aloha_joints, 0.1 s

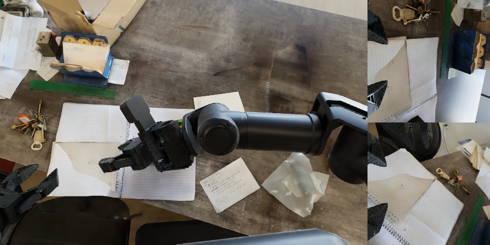R joints -63 -18 87 -101 -111 27 -33, 331 226 115, 12 72 -68, 65 -58 -50, 61. L joints 4 108 -70 -118 83 -40 -3, 314 408 86, 72 -33 -62, -29 -94 17, 62. Camera 158 41 800, 35 -2 -94, -6 -100 0
[0.062, 1.893, -1.229, -2.055, 1.456, -0.693, -0.047, 0.66, -1.100, -0.315, 1.512, -1.768, -1.932, 0.476, -0.569, 0.65]

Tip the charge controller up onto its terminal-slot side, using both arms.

[0.048, 1.892, -1.164, -2.073, 1.458, -0.591, -0.080, 0.66, -1.073, -0.350, 1.523, -1.837, -1.885, 0.433, -0.621, 0.65]
